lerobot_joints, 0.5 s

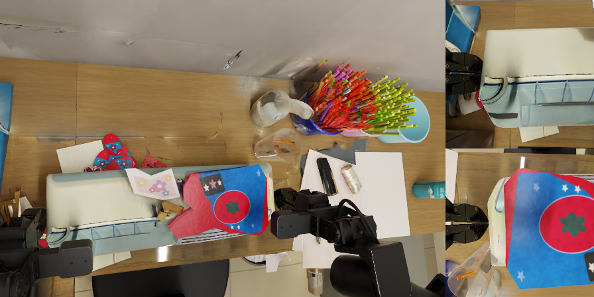R joints 3 -51 46 -137 58 59 71, 283 -202 119, 24 7 -97, 97 3 24, 0. L joints 35 23 18 -129 -58 0 -73, 271 344 116, 31 -8 -95, -95 -1 -31, 0. Camera 316 197 842, 12 -33 -94, -4 -94 32
{"right_j1.pos": 3.0, "right_j2.pos": -50.9, "right_j3.pos": 45.6, "right_j4.pos": -137.4, "right_j5.pos": 58.0, "right_j6.pos": 58.5, "right_j7.pos": 71.4, "right_grip.pos": 0, "left_j1.pos": 35.5, "left_j2.pos": 22.7, "left_j3.pos": 18.0, "left_j4.pos": -128.7, "left_j5.pos": -57.6, "left_j6.pos": 0.4, "left_j7.pos": -73.5, "left_grip.pos": 0}

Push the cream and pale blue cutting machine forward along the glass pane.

{"right_j1.pos": 7.3, "right_j2.pos": -47.7, "right_j3.pos": 40.3, "right_j4.pos": -136.5, "right_j5.pos": 61.9, "right_j6.pos": 54.2, "right_j7.pos": 74.4, "right_grip.pos": 0, "left_j1.pos": 35.5, "left_j2.pos": 22.7, "left_j3.pos": 18.1, "left_j4.pos": -128.7, "left_j5.pos": -57.7, "left_j6.pos": 0.4, "left_j7.pos": -73.4, "left_grip.pos": 0}
